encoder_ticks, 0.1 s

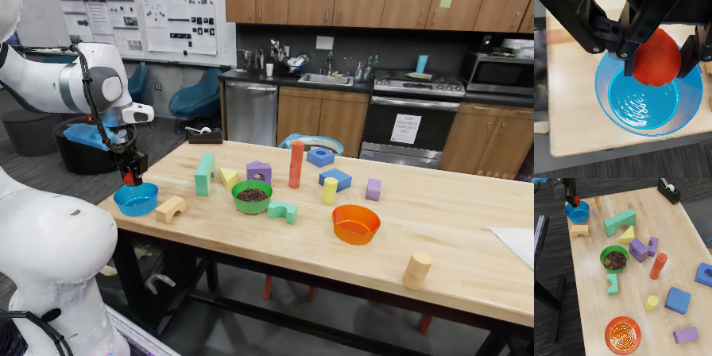R joints 11 -24 23 -155 11 134 25, 323 209 94, 1 0 -100, -1 -100 0, 44. Camera -124 -427 505, 77 39 -50, 45 -89 2
2174,1770,2308,283,2175,3567,2329,44

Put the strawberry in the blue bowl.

2170,1802,2316,269,2171,3610,2333,4
